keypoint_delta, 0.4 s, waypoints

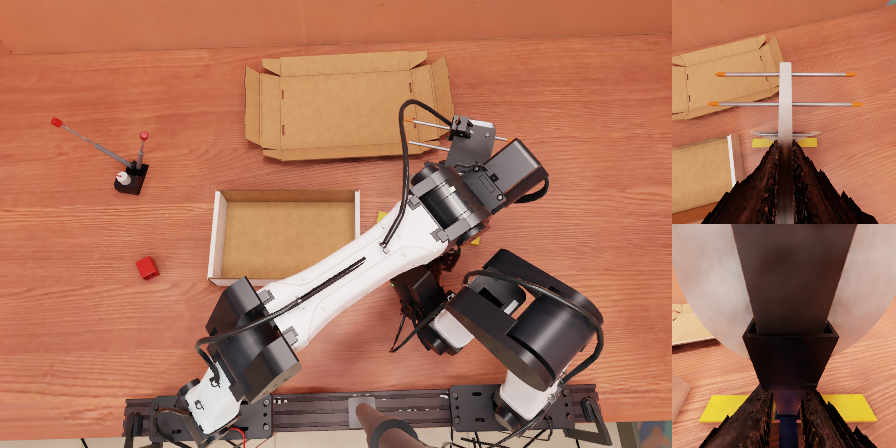R 167 822 294, 23 25 94, 97 0 -24, 20. L 168 663 300, 15 79 60, 97 -1 -24, 14. Camera 885, -1 95 33, 100 1 0

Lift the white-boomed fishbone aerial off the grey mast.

R502510499518506494480505504 L500471500491496507518497500
